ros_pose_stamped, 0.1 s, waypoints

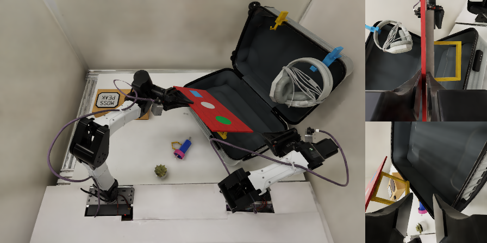R 179 -362 221, 86 13 -50, -40 -45 -80, 33. L 282 -41 318, -47 -88 0, -50 27 -82, 6. Camera -180 5 950, 52 -2 -86, -2 -100 2
right_pose: {position: {x: 0.1793, y: -0.3619, z: 0.2213}, orientation: {x: -0.754, y: 0.428, z: -0.393, w: 0.307}}
right_gripper: {position: 0.0332}
left_pose: {position: {x: 0.2820, y: -0.0409, z: 0.3175}, orientation: {x: 0.038, y: -0.707, z: 0.602, w: 0.368}}
left_gripper: {position: 0.0061}

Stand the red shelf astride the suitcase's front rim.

right_pose: {position: {x: 0.1803, y: -0.3660, z: 0.2163}, orientation: {x: -0.741, y: 0.445, z: -0.393, w: 0.312}}
right_gripper: {position: 0.0341}
left_pose: {position: {x: 0.3091, y: -0.0611, z: 0.3002}, orientation: {x: -0.017, y: -0.695, z: 0.669, w: 0.263}}
left_gripper: {position: 0.0000}
